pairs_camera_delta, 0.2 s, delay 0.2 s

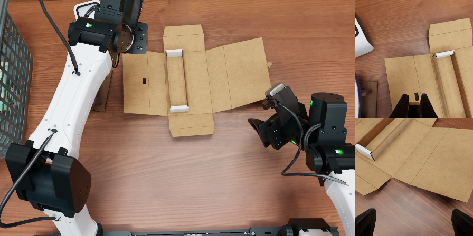R 208 -10 794, -44 -34 83, 80 -57 19, 69. L -105 -193 786, 10 -24 96, 99 10 -7, 11. Camera 901, 0 -32 -95

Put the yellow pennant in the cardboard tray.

R: position x=+0 y=+0 z=+0 rotation rx=-0.1 ry=+0.0 rz=+0.1 grip=-1 | L: position x=+76 y=-5 z=+99 rotation rx=-10.5 ry=-4.7 rz=-9.2 grip=-5
